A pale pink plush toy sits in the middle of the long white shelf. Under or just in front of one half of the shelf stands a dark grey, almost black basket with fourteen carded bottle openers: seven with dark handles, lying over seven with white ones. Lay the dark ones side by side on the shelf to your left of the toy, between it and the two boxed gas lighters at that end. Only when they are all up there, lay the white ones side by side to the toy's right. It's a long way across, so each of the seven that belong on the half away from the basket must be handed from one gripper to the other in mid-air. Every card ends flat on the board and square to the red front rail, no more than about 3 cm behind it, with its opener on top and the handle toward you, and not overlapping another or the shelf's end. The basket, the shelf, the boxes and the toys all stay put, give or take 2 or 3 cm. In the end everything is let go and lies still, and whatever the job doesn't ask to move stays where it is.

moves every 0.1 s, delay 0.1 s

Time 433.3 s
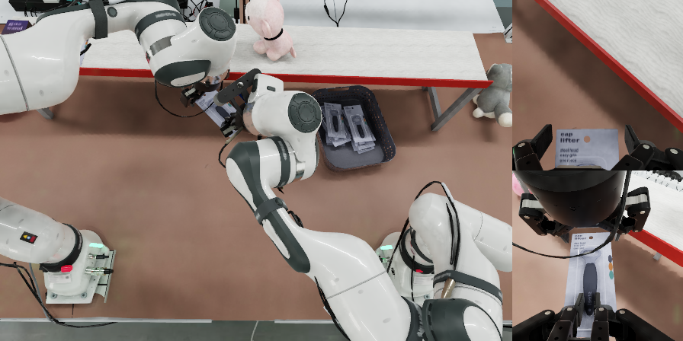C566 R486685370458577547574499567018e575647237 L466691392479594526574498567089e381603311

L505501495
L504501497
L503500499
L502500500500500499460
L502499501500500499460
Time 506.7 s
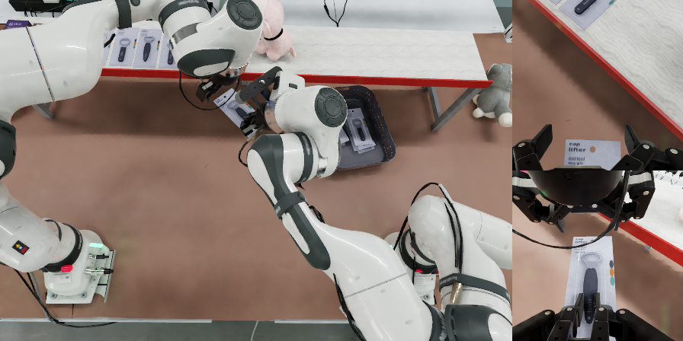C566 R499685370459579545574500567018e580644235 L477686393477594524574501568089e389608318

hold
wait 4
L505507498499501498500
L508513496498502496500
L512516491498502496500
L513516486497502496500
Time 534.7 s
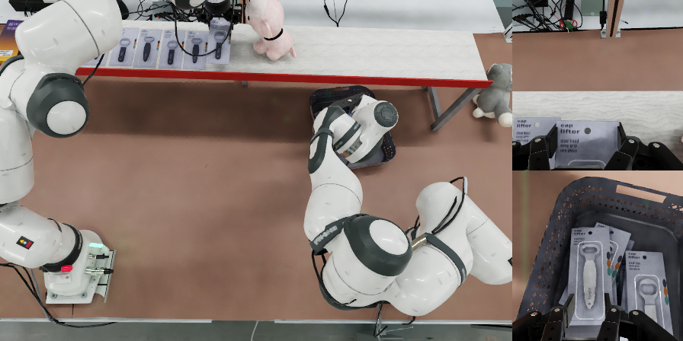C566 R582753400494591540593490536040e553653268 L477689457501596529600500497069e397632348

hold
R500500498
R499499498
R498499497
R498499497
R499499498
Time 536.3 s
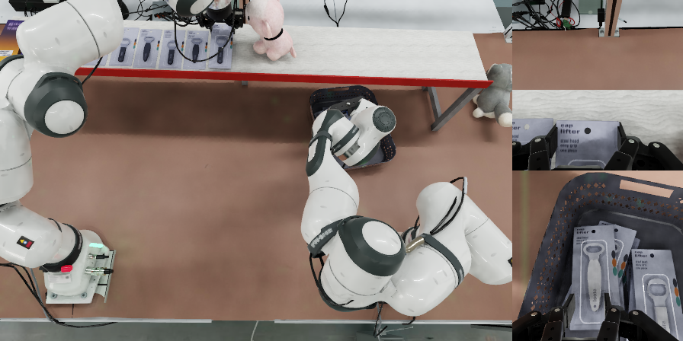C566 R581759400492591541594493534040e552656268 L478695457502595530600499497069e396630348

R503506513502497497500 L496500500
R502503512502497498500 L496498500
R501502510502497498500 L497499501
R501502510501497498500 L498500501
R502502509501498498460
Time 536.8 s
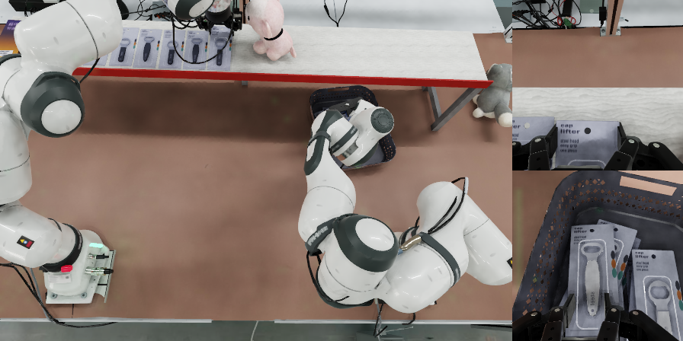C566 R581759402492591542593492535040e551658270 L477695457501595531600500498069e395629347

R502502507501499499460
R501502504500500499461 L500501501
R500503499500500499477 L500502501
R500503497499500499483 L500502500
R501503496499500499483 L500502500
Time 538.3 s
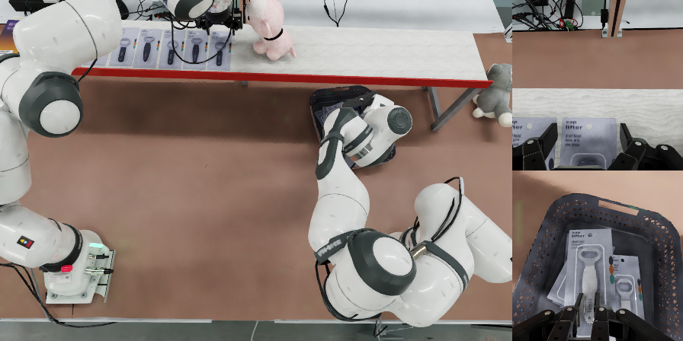C566 R591742399495588547593487534018e555653262 L477694457501595532600500498079e395629347

R523475472487504505490 L498484496
R525471472485504505490 L496482495
R518478475487504505490 L495485494
R519478474488505505490 L489483489
R522478473488506505490 L484482485497500501500
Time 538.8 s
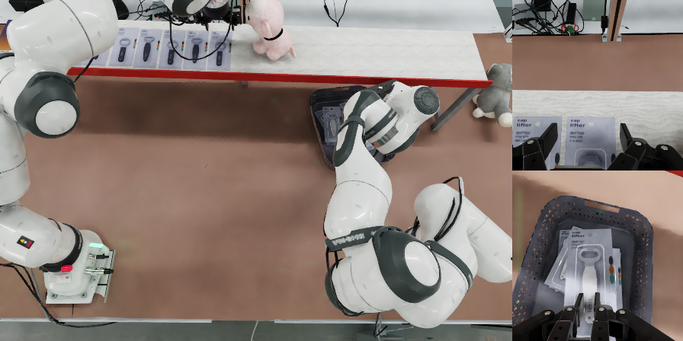C566 R600730395495592538594492533018e558646263 L476688457501594534600500498079e394626345

R526474471487506504490 L479481480496500501500
R521480475489505504490 L482485481496500501500
R522479474490506504490 L480484477495501500510
R525478472491507504490 L479484473495501499510
R530474470490508503490 L477483470494501499510
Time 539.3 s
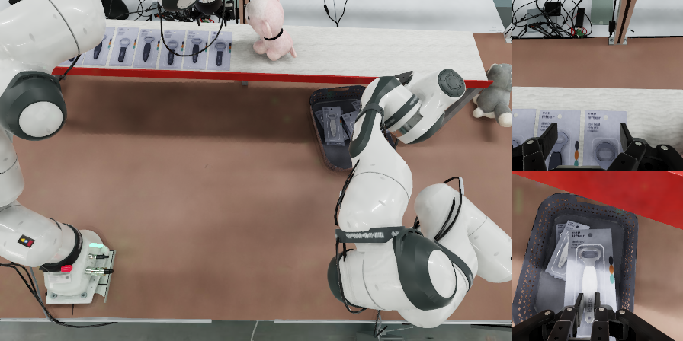C566 R607721391495595531595495531018e560642263 L470682454499594534600501500088e390621341

R525479474492507503490 L481486473495502499500
R526478473493508502490 L481485472495503499500
R528476471494509501490 L481484471495503498500
R532472468494510501490 L480483470495504498500
R526477472495508501490 L485486475495504498500
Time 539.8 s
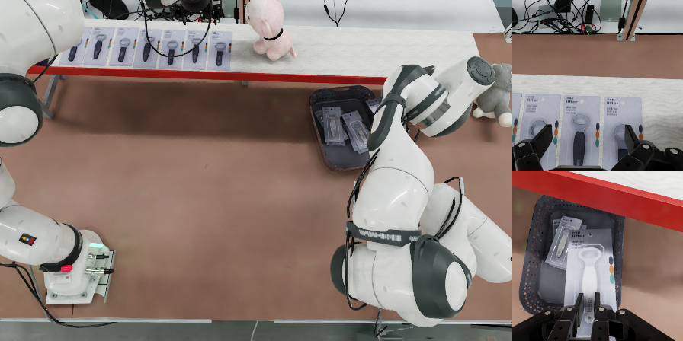C566 R616709385494596527597499526018e561641263 L460675446498595533600502501089e384613333

R527477471496509501490e493513498 L484485475495504498500
R529477470496510501490e492515499 L484484473495504498500
R533473467497511500490 L482482471495504498500
R528479471497509500490 L486485475496504498500
R527476474499510500490 L484483474496503498500
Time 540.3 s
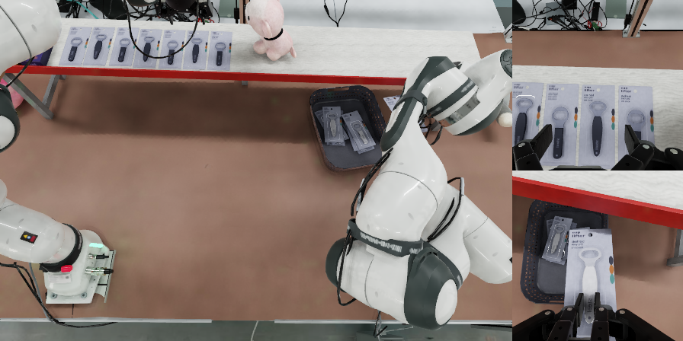C566 R624699380496596529598498520018e559644262 L453670441498595532600501501089e380608326

R528475477501510501490 L483482472496503499500
R532470477502511501490 L481481470495504499500
R526477479501509501490 L486484474495504499500
R527478488502509502490 L485483473495504498500
R529478497503509501490 L483481472495504498500
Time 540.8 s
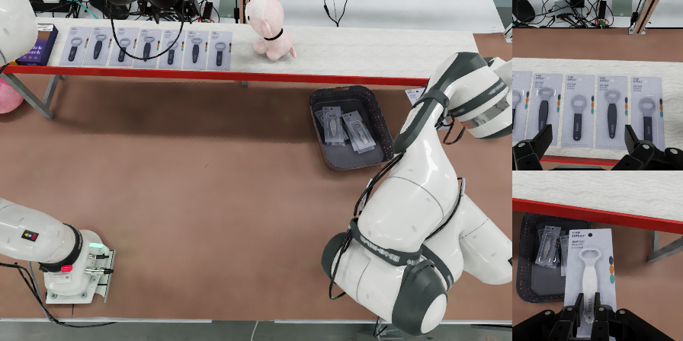C566 R632689377499593536599497512018e558646263 L446664435498595531600502501089e376604317

R532475502504509501490e497489523 L481480471495504498500
R534480509503508501490e500481529 L476476468496504498500
R533486515501507501490 L474473466496504498500
R527494515500505502490 L477476469496504498500
R525500521499503503490 L476475468496504499500
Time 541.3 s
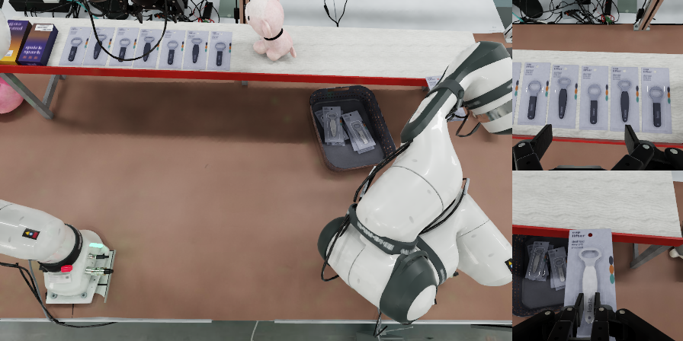C566 R641680381505591542600493503018e556645270 L436657427498596529600501502089e372601308

R523504526499502505490 L476475467496504498500
R521506525499502505490 L481479470496505498500
R522506527498502506490 L480477469496505498500
R523506529499501506490 L478476468496505498500
R521506526499501506490 L482478471496505498500
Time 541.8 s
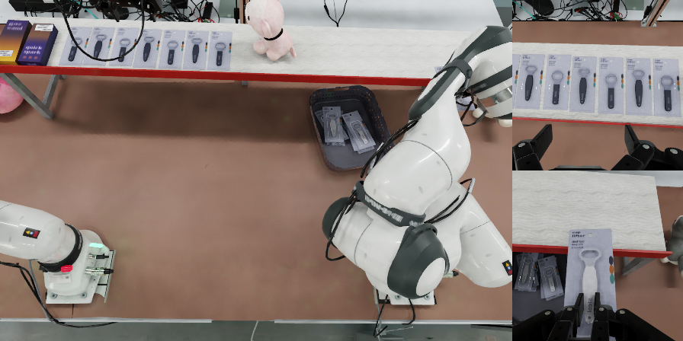C566 R648679389506590542600492501018e558637279 L426649419497596528600502502089e368599297

R522507528499501506490 L481476470496505497500
R523507529499501506490 L480475468496505497500
R520507526499501505490 L483478471496505497500
R523507529499501505490 L491484478497505498500
R525507533500501506490 L500490485497505498500
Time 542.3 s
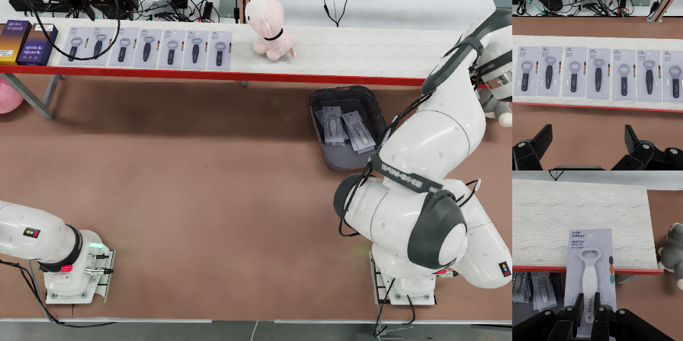C566 R654680400507590542600493500018e564628290 L416641410497596526600502502089e365599289

R528508537500501506490 L507496490497505497500
R530508539501501506490 L510499493497505497500
R531508540501501507490 L510499494497505497500
R530508540501500507490 L510497495497505497500
R522507529501500507490 L507496496498504498500
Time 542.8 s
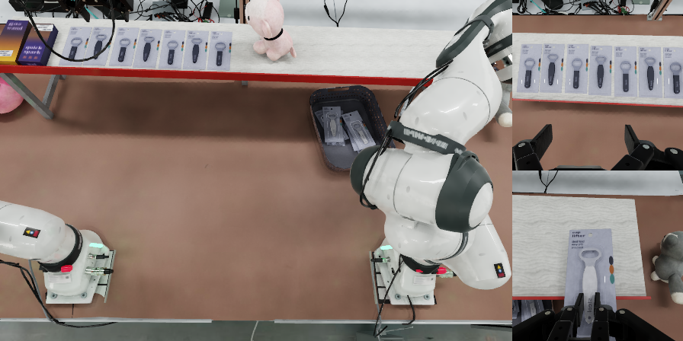C566 R662681412507590543600493498018e571621299 L416641409499597525600501500089e365599287

R521507527502500507490 L505496497499503499500
R519506525502500506490 L503495498
R519507523502500505490 L502495499
R515506518501500505490 L501496500
R514507515501500505490 L501498500
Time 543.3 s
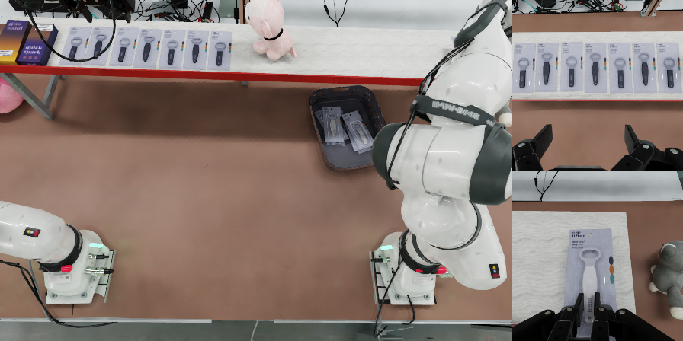C566 R668682421505590544600495498018e580615307 L418640408501597524600500497089e365599287

R514508512501500505490
R514508511501500505490
R513508509501500505490
R512508509501500504490
R512507508501500504490
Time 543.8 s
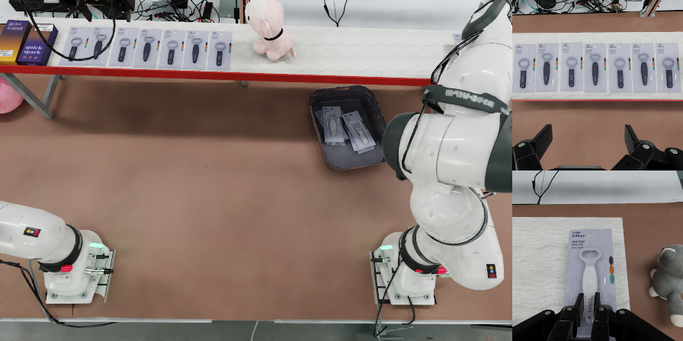C566 R671683424504590544600496497018e584613310 L418640408501597524600500497089e365599287

R512507508501500504490
R511507507501500504490
R510505505501500504490
R508504503501500504490
R506503501501500504490
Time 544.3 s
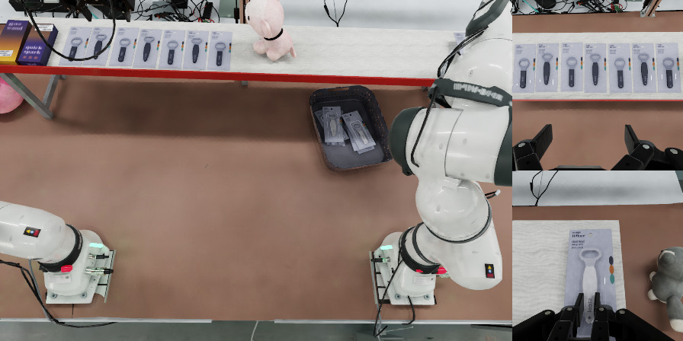C566 R672685426504589545600497497018e587612312 L418640408501597524600500497089e365599287

R506503500501500504490
R506504500501500504490
R506504500501500504490
R505503500500500504490
R504503500
R502501500
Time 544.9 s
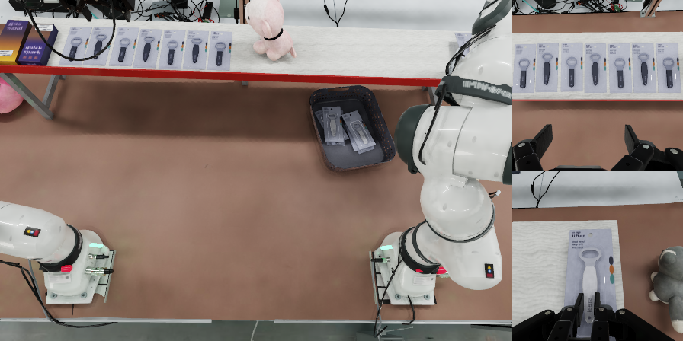C566 R673686427502589546600500497018e589611312 L418640408501597524600500497089e365599287

hold
hold
R500499498
R500500497
R500500497
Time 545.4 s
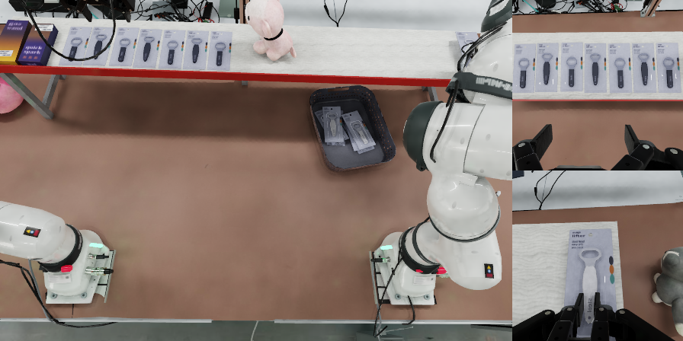C566 R674685427500589546600501498018e592609312 L418640408501597524600500497089e365599287

R499501497
R499500498
R499500498
R499500498
R498509498501501499490
R498518499
R499523499502501500490
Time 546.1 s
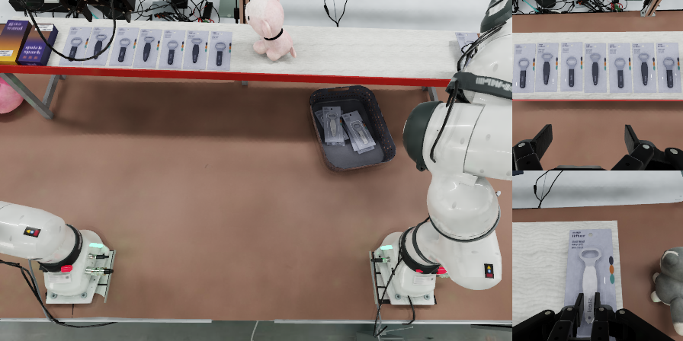C566 R674686427501589545600500498018e592609312 L418640408501597524600500497089e365599287

R499526499
R499520500503501501490
R500513501503500501490
R500508503504500502490
R500505504504499502490
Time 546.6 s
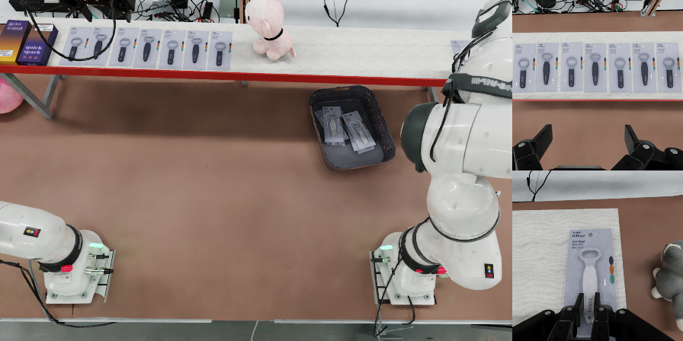C566 R674692426503590544600499496018e591610312 L418640408501597524600500497089e365599287

R500505504504499502490
R499506504504499502490
R499505504504499502490
R499505504504499502490
R500505504504499502523
R500504504504499502523
R500504503503499502523
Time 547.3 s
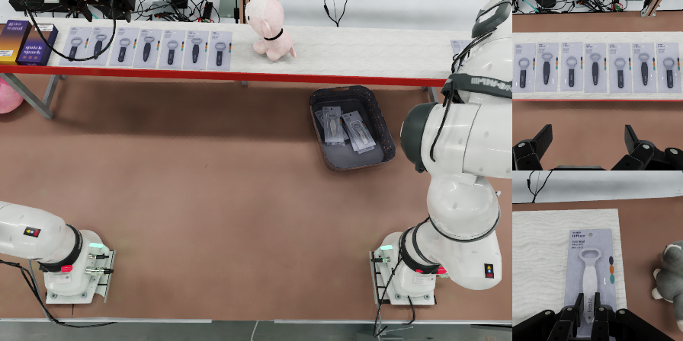C566 R674693426502589546600499496026e591610312 L418640408501597524600500497089e365599287

R500504502501499501514
R499495501
R499487500
R493479491
R486473483
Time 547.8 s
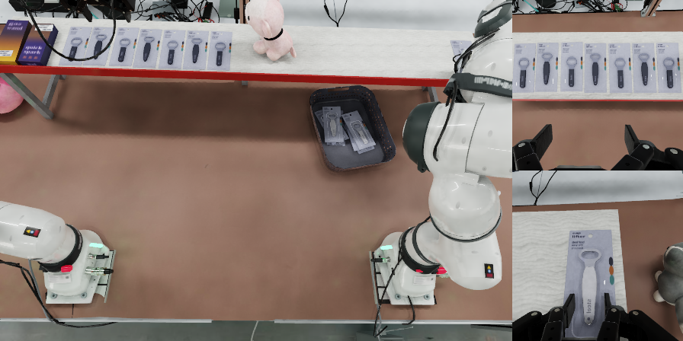C566 R674692426501588547600501497040e590610310 L418640408501597524600500497089e365599287

R477473473498498501500
R471477465497498499500
R468484458496499497500
R467489454496500495500
R467493453496501494500
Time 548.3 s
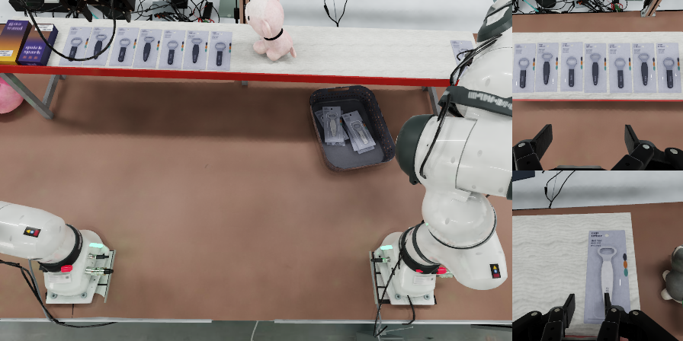C566 R664686418497588547600503501040e583613302 L418640408501597524600500497089e365599287

R466495453497502494500
R466501455498503495500
R465505457498504496500
R466512462499505496500
R466517467499505496500
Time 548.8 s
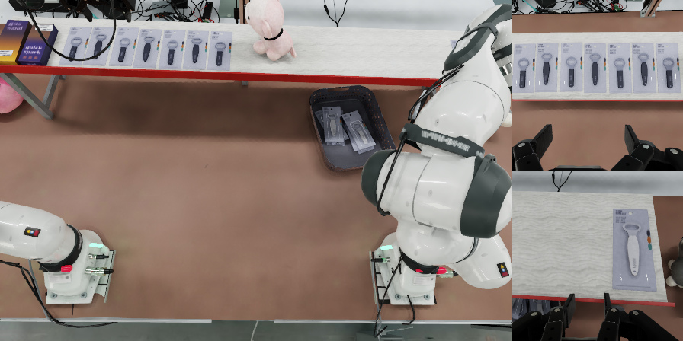C566 R653689407500589546600498503040e571621291 L418640408501597524600500497089e365599287

R467522472499505496500
R469525477499505495500
R471528482499506495500
R474528486500506494500
R475529489500506494500
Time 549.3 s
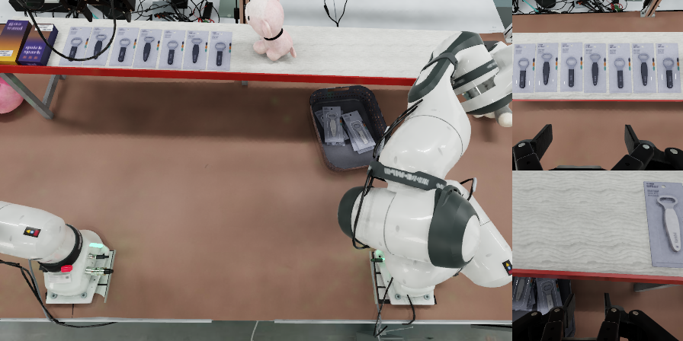C566 R641699402503590544600496502040e563629281 L418640408501597524600500497089e365599287

R476529490500505494500
R477529492501505494500
R478528493501504495500
R478528494501504495500
R479529494501504495500
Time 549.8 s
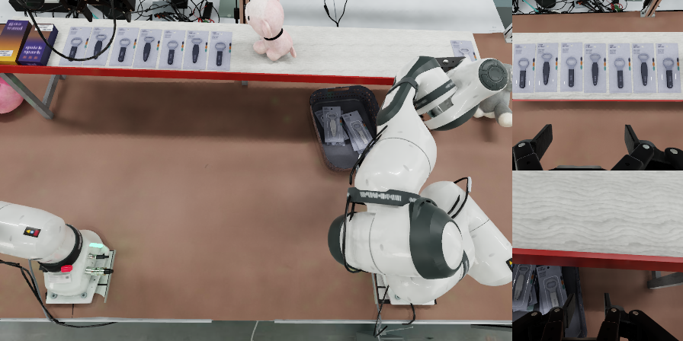C566 R631712401507589544600491502040e560636275 L418640408501597524600500497089e365599287

R479529495501503496500
R479529496502502496500
R480529496502502496500e489526485
R480530496502501497500e490524487
R481531494502500497500
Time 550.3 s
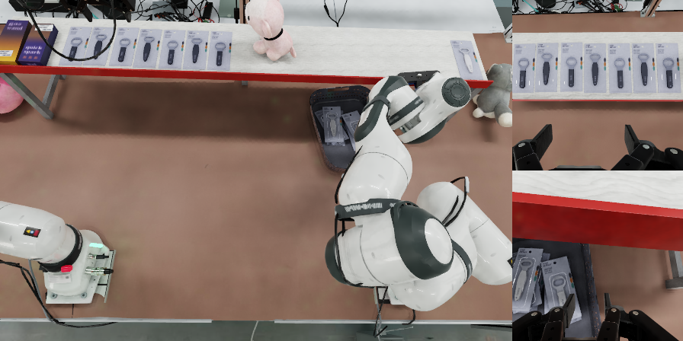C566 R621726401508589545599489503040e558640272 L418640408501597524600500497089e365599287

R482531494502499498500
R483531492502497498500
R483531491502494499500
R484532490501490501500
R486531489499488503500
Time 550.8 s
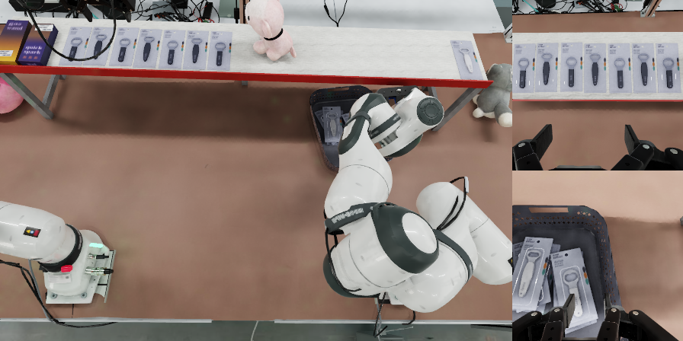C566 R612740399505588548599489509040e556643272 L418640408501597524600500497089e365599287

R492522491498491503500
R494521492496489506500
R494520493494487508500
R495518494494487509500
R497516497495491508500
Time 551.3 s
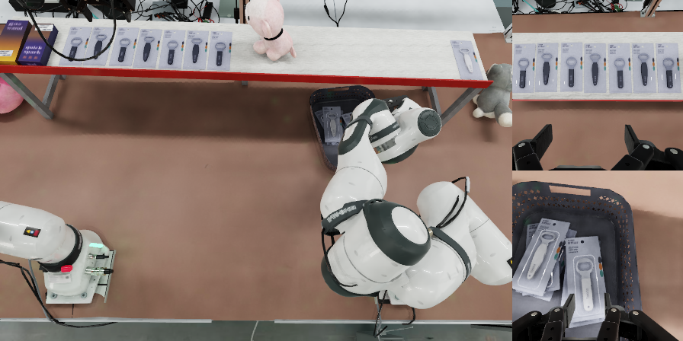C566 R610748396494589544597494525040e555644276 L418640408501597524600500497089e365599287

R497514500496494507500
R494513502497495506500e502490526
R492512504497496505500e501492523
R491511505497496504500
R491510505497496504500
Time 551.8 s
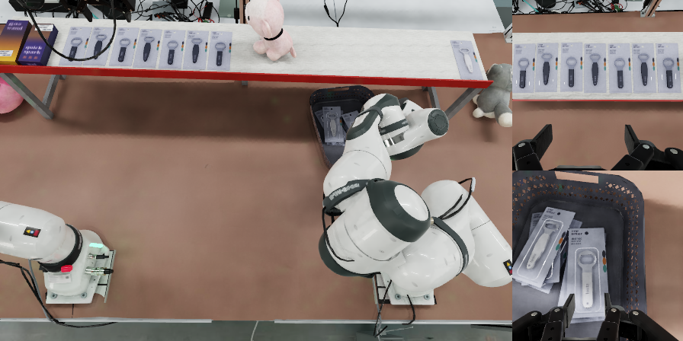C566 R610752396489590541595498530040e555642283 L418640408501597524600500497089e365599287

R492510506497496504500
R494507505498498504500
R495504504499499504500
R495502503499499503500
R494501501499499503500
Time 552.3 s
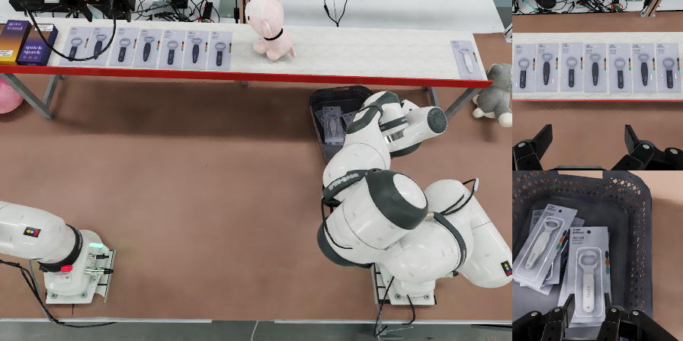C566 R610754397487591540595500532040e555641287 L418640408501597524600500497089e365599287

R494501501499499503500
R494501501499499503500
R496501501
R498500502
hold
